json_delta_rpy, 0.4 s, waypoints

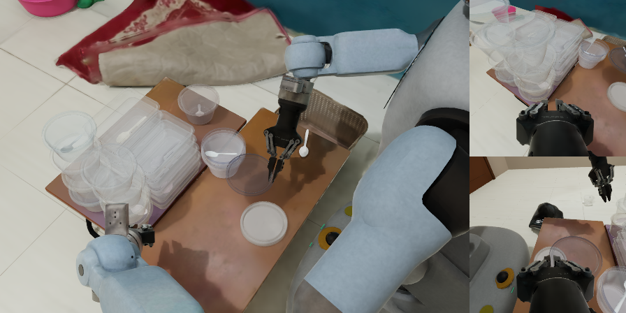R 309 13 134, -18 72 -67, 98 18 -7, 8. L 484 289 137, 36 -53 -77, -82 -57 0, 19. Camera 16 616 1143, 32 -49 -81, -83 -56 0

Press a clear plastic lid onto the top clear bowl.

{"right": {"position": {"x": 26.2, "y": -12.1, "z": 10.8}, "rotation": {"roll": 0.0, "pitch": -0.1, "yaw": -2.4}, "grip": 0.03}, "left": {"position": {"x": -0.1, "y": 0.0, "z": -0.1}}}
